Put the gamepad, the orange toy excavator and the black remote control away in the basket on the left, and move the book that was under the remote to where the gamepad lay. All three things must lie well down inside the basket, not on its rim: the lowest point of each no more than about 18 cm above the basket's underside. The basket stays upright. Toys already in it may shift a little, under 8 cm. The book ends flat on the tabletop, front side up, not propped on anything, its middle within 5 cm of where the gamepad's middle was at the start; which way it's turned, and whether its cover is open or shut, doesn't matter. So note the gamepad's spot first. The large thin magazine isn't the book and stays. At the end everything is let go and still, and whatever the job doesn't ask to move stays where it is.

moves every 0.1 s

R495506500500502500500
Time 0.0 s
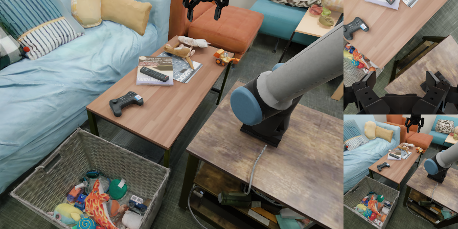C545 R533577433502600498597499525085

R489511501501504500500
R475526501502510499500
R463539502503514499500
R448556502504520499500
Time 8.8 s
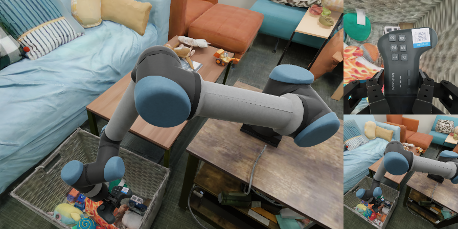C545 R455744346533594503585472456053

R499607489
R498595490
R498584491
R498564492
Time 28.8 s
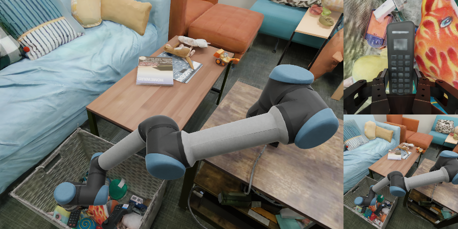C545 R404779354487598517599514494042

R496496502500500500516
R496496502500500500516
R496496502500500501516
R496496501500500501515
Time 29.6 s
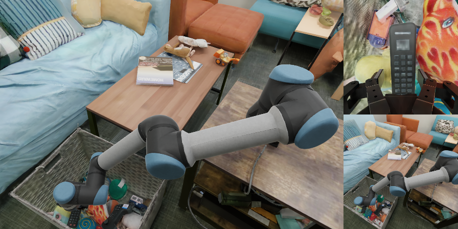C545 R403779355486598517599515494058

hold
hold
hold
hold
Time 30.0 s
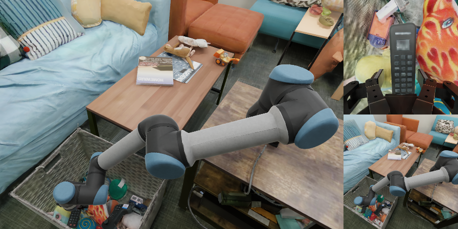C545 R403778355486598517599515494058

R501487498
R503474496
R506449492500500500527
R508429489500500500527
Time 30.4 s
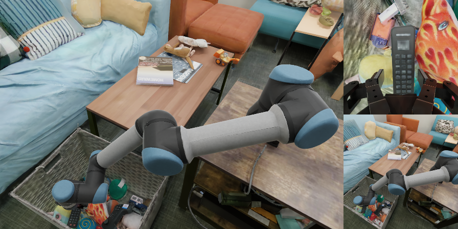C545 R404773354487598517599515494058

R508408489500500500527
R506395491500500500527
R505386494500500500515
R503382496
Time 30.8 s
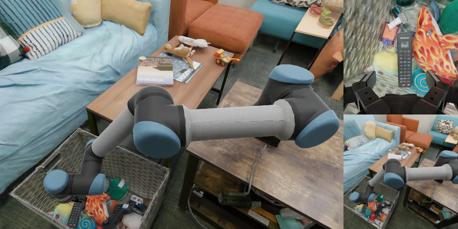C545 R405749352487598517599514494085

R502380497500498500500
R502379497499495499500
R502379497499493499500
R502378498499492498500
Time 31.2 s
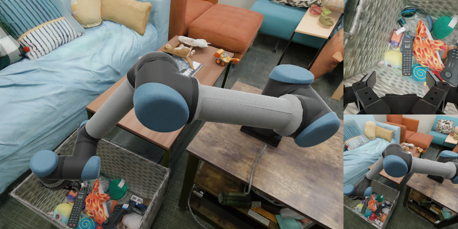C545 R405720352487598517599514497085

R502379499499492498500
R503379500499491498500
R507380505499491498500
R511381510499491498500
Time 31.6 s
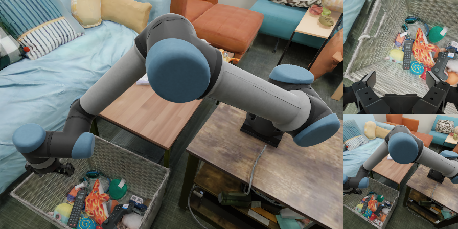C545 R406691352487598515599512504085

R521385521499491498500
R530389530498491498500
R543401543498491498500
R553412553498491498500
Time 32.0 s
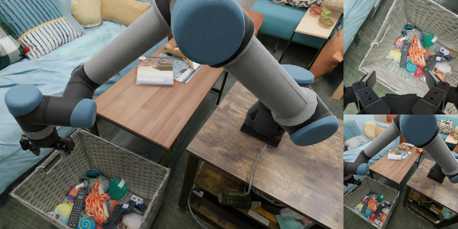C545 R412665359488598513599511511085

R564430564499491498500
R571445572499491498500
R577463578499491498500
R580477582499491498500
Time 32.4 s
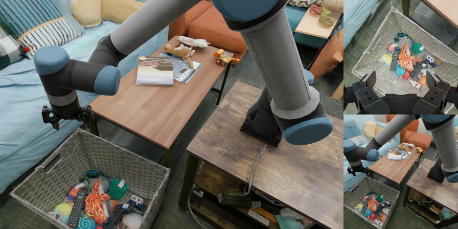C545 R429650376489599511598509519085

R582488584499491498500
R583495585499491498500
R584500585499492498500
R584502585499492498500
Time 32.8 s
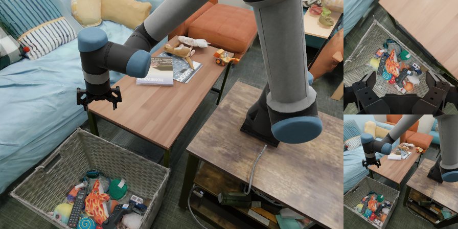C545 R449648396490599510596507526085

R584503585499492498500
R584504585498491498500
R584504585498491498500
R584504585498491498500
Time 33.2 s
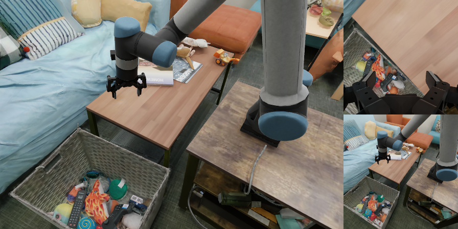C545 R469649417491599508594506533085

R583504585499491498500
R583504585499491498500
R583504585499491498500
R583504585499491499500
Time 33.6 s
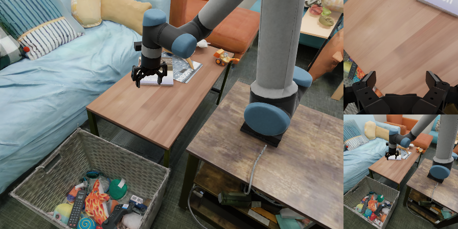C545 R489650438493600506592504540085

R584504585499491499500
R584504586499491499500
R584504586499491498500
R584504586499491498500
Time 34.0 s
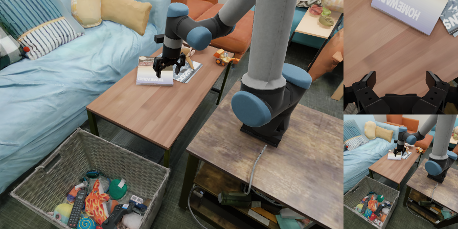C545 R509651458493600505589504546085

R584504586499491498500
R584504586499491498500
R584504586498491498500
R584505587498491498500
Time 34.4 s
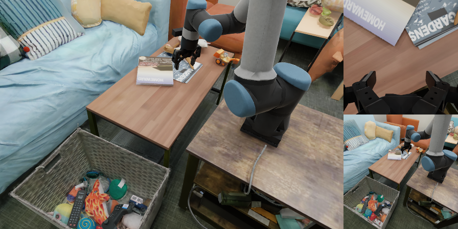C545 R530651479495600504585502553085

R584505587498491498500
R585505588499491498500
R585505588499491498500
R585505588499491498500
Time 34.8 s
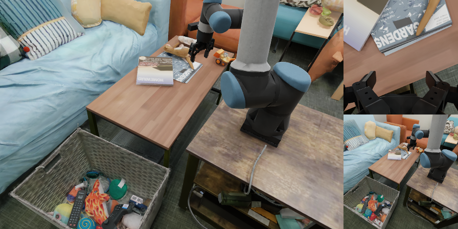C545 R550652499496600502581502559085

R585505588499492498500
R585505588499492498500
R585505588498492498500
R586506589498491498500
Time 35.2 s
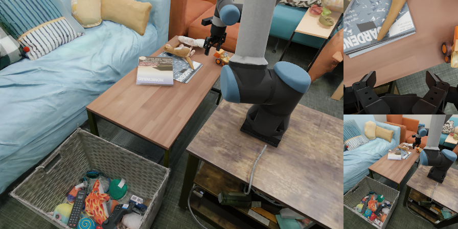C545 R570653520498600501576501565085

R581506584498491498500
R577506579499492498500
R563505565499493498500
R550504551499495499500
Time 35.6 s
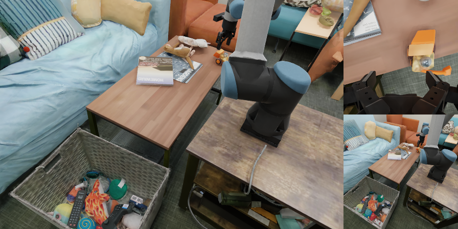C545 R588654538500600500572500570085

R535503537499497499500
R524503526
R517503518
R513503514500499500500
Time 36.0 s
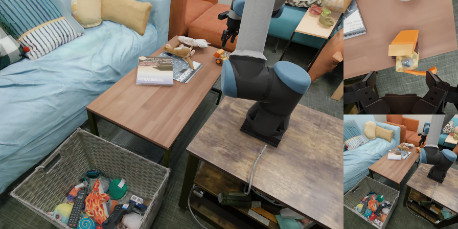C545 R595654545500600500570500571085

R509503510
R506502507
R503502505
R501502504
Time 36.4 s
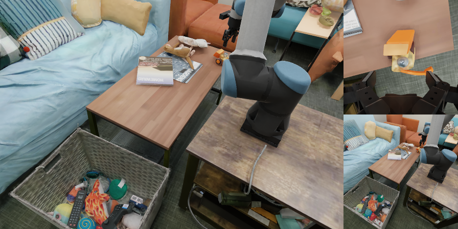C545 R597654547500600500570500572085

R500502503
R500502502
R500502502
R500502501
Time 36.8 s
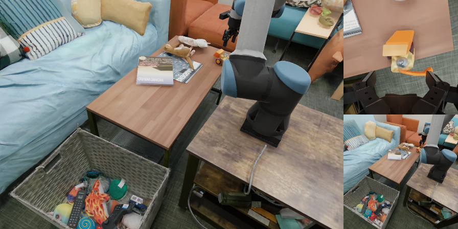C545 R597655547500600500570500572085

hold
hold
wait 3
R500510499
R500520499
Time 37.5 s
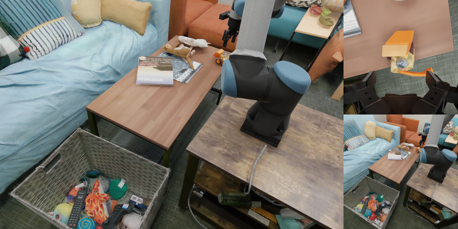C545 R597656548500600500570500572085

R500534498500499500500
R500545497
R500548497
R500548497
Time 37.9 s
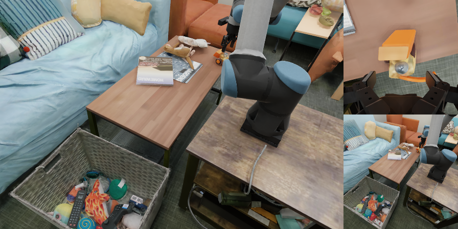C545 R597664548500600500569500572085

R500546497
R500544497
R500540497
R500536498
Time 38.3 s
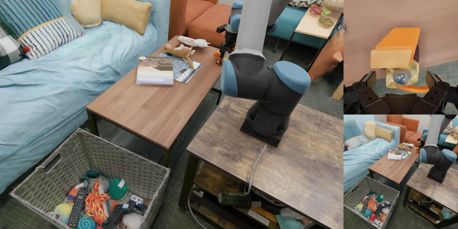C545 R597675548500600500569500572085

R500527498
R500518498
R500510498500499500460
R500504499500499500460
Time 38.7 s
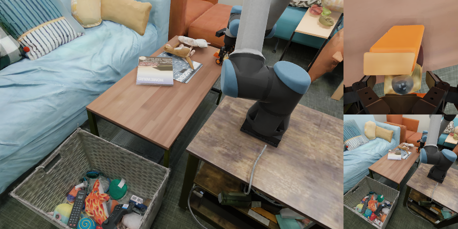C545 R597680547500600500569500572085

R500501499500499500460
hold
R499500499500500500460
R499497496499500500460
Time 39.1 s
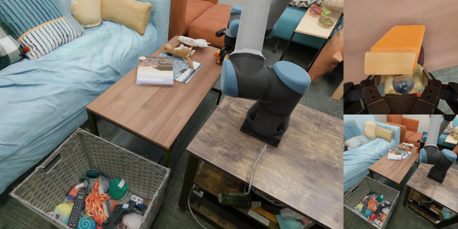C545 R597680547500600500569500573069

R499497496499500500460
R499497496499500500460
R499498497
R500498498
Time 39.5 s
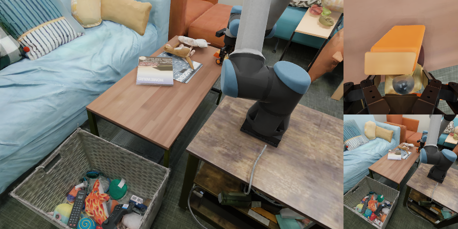C545 R597680547500600499569501573069

R500498499
R500498499
hold
hold
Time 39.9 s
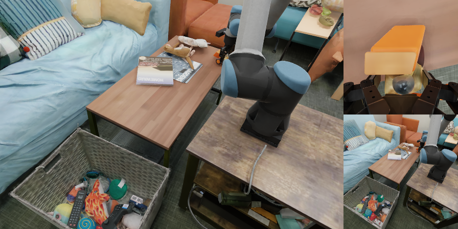C545 R597679546500600499569501573069

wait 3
R500487500
R499474500
R496450495500499500490
R492431490501498500490
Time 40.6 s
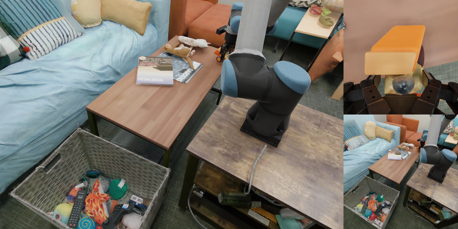C545 R597673546500600499568500573069

R477426472501497500490
R463427455502496500490
R449446436502496500490
R438464423502496500490
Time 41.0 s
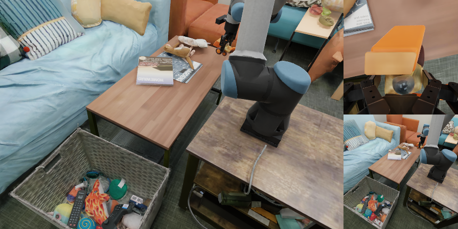C545 R589656537500600501566499575069

R432480414502496500490
R428490410503495500490
R426496407503495500490
R426498406503495500490
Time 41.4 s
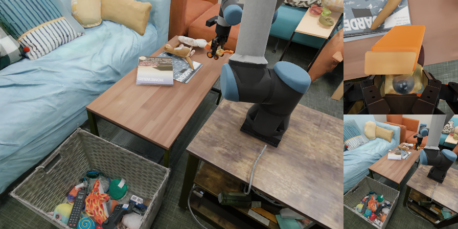C545 R572653517500600503564498577069

R426500406503495500490
R426500406503496500490
R426500406503496500490
R426500406503496500490
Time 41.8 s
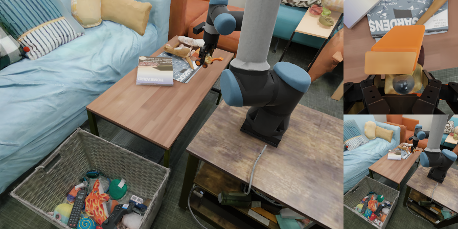C545 R554652494500600505561496579069

R426500406502495500490
R427500406502495500490
R427500406502495500490
R427500406503495500490
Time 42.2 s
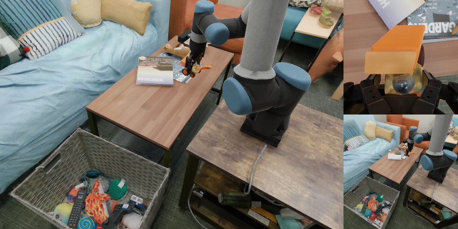C545 R536652472500600507558494582069

R427500406503496500490
R427500405503496499490
R426500405503496499490
R426500405503495499490
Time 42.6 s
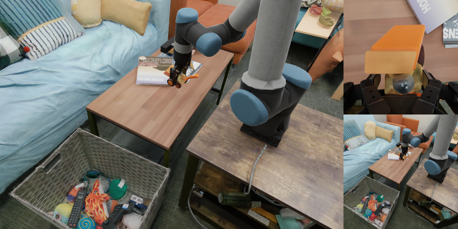C545 R518652450500600510555492583069

R426500405503495500490
R426500406503495500490
R426500406502495500490
R426501406502496500490
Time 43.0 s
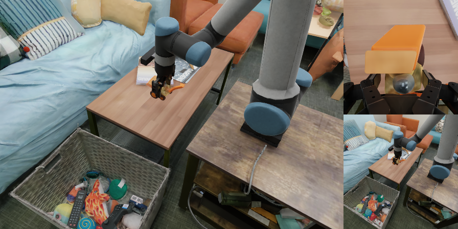C545 R500652428500599512551490585068

R426501405502496499490
R425501405503496499490
R425501405503495499490
R425501405503495500490
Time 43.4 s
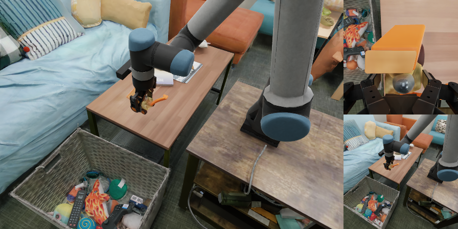C545 R482652406500599514548487587068

R425501405503495500490
R425501404503495500490
R425505405502496499490
R426508405502496499490
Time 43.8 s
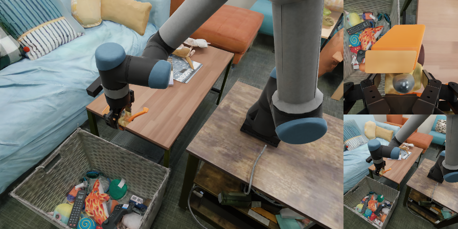C545 R464652384499599517545485588068

R428521407502496499490
R430532409503495499490
R437552418503495499490
R443569426503495500490
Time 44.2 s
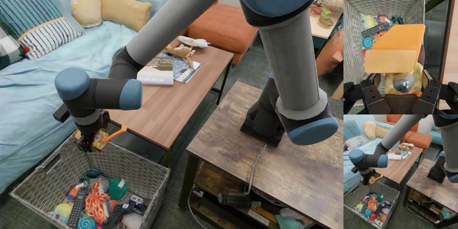C545 R447658363499598519541483590068

R455587441503495500490
R465600454503496500490
R476610469503496500490
R485616480503496499490
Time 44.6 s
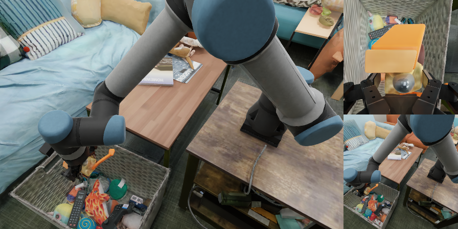C545 R438680351499598521538481591068

R492620489503496499490
R496622494503495499490
R498623496502496500490
R499623496502496500490
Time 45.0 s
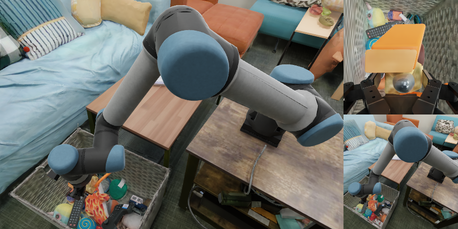C545 R436708349498597523535479591068

R499623495
R499623494
R500622493
R500621493
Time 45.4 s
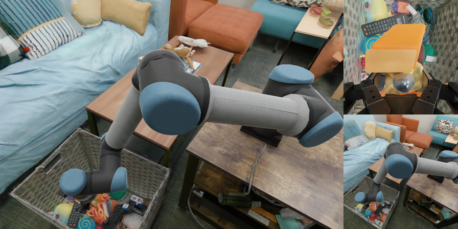C545 R435737348498597524533478592068

R500610493
R500599494
R501577495
R501559496
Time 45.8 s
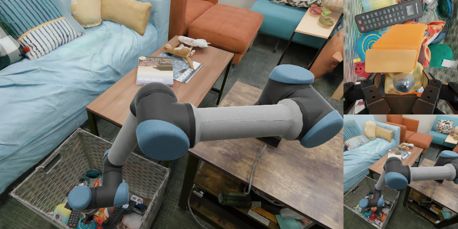C545 R434760346498597524533478592068

R502539497
R502525498
R502515499
R502509499
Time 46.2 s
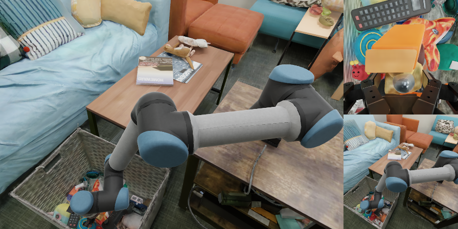C545 R434767346497597524533478592068

R503507499
R503505500
R503504500
R502503500
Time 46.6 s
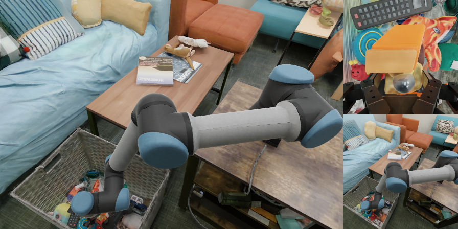C545 R435768346498597524533478592068

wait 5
R499500500
R499501500
R499502500
R500503500
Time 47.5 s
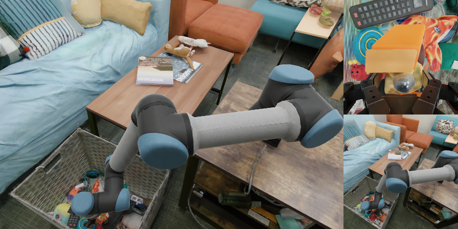C545 R435768346498597524533478592068

R500504500
R500504500
R500505500
R500505500
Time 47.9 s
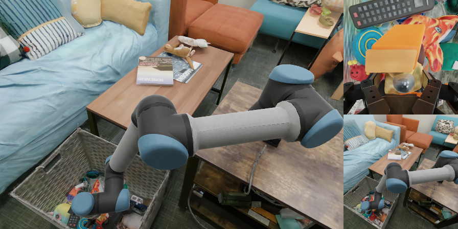C545 R435769346498597524533478592068

R501505500
R501504500
R501504500
R500504500
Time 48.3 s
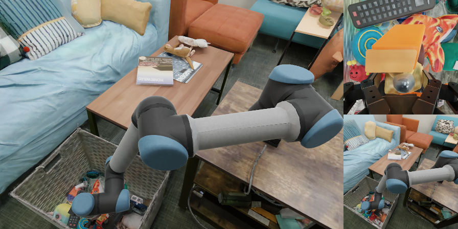C545 R435770346498597524533478592068

R500505500
R500505500
R500505500
R501505500
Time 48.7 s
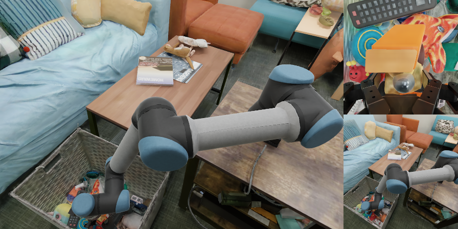C545 R435771346498597524533478592068

R501505500
R501505500
R500505500
R500504500
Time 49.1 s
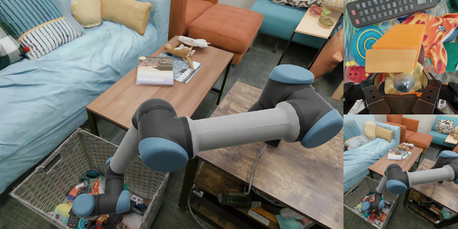C545 R435772346498597524533478592068

R500505500
R501505500
R501505500
R501505500
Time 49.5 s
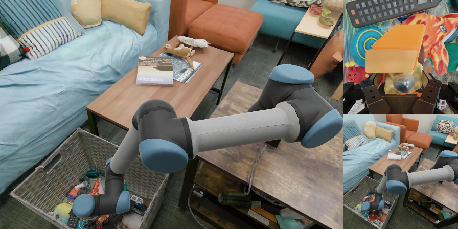C545 R435773346498597524533478592068

R500500500
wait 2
R501498500
R501497499
R501496499
R501496499
R500497499
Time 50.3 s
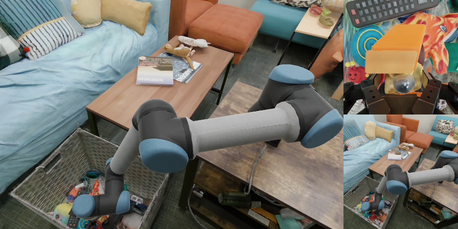C545 R435773346498597524533478592068

R500497499500500500517
R499497499500500500517
R499497500500500500517
R499497500500500500517
